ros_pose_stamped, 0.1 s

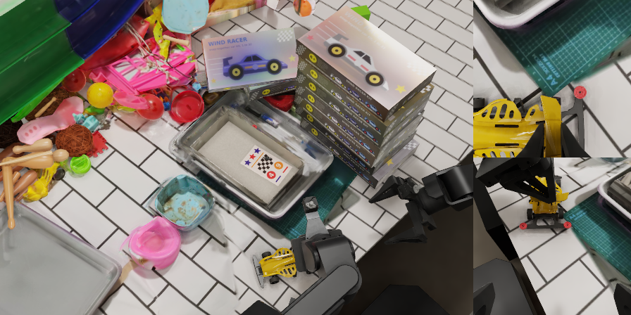R 263 -77 107, 41 71 -57, 87 -50 0, 92. L 335 61 61, 40 -21 -89, -49 -87 -1, 12. Camera 122 459 1151, 38 -34 -86, -67 -74 0
right_pose: {position: {x: 0.2632, y: -0.0771, z: 0.1067}, orientation: {x: -0.767, y: -0.444, z: -0.401, w: 0.230}}
right_gripper: {position: 0.0920}
left_pose: {position: {x: 0.3348, y: 0.0613, z: 0.0614}, orientation: {x: 0.941, y: -0.246, z: 0.227, w: 0.052}}
left_gripper: {position: 0.0125}

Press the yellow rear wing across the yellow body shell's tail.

right_pose: {position: {x: 0.2634, y: -0.0769, z: 0.1067}, orientation: {x: -0.767, y: -0.445, z: -0.401, w: 0.230}}
right_gripper: {position: 0.0931}
left_pose: {position: {x: 0.3274, y: 0.0631, z: 0.0483}, orientation: {x: 0.945, y: -0.245, z: 0.211, w: 0.054}}
left_gripper: {position: 0.0000}
